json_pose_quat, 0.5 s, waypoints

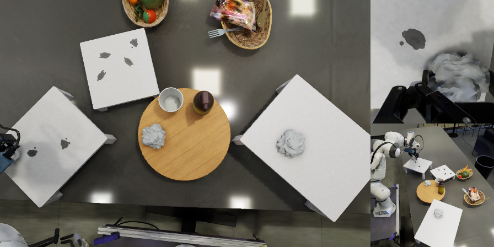R 353 570 119, -1 1 -100, -76 65 1, 78. Camera 425 20 899, 8 2 -100, 8 -100 -1
{"arm": {"position": [0.353, 0.570, 0.119], "rotation": [0.002, 0.420, -0.907, -0.006], "gripper": 0.078}}

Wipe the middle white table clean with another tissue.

{"arm": {"position": [0.374, 0.497, 0.113], "rotation": [0.002, 0.416, -0.909, 0.000], "gripper": 0.039}}
